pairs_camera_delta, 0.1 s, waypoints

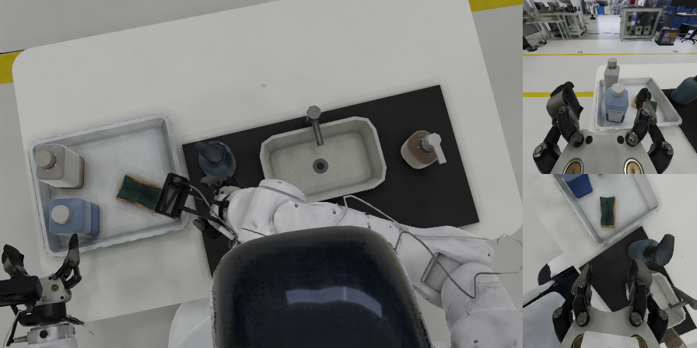R -101 55 1167, -50 -4 87, 33 -93 14, 66. L -383 116 1138, -17 -96 22, 99 -16 3, 100. Camera 1348, 0 -15 -99

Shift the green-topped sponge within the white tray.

done
